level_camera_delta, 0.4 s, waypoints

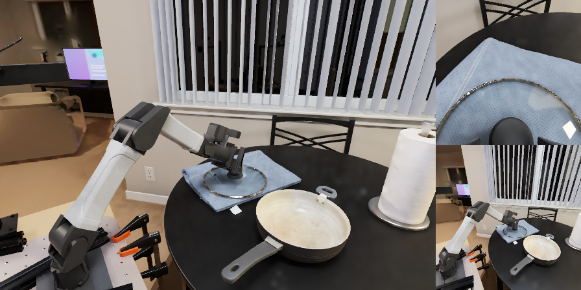R 56 485 875, 54 51 67, 78 -1 -63, 74. Camera 563, 0 40 92, 100 1 0

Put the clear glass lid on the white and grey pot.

R510515510499500501500
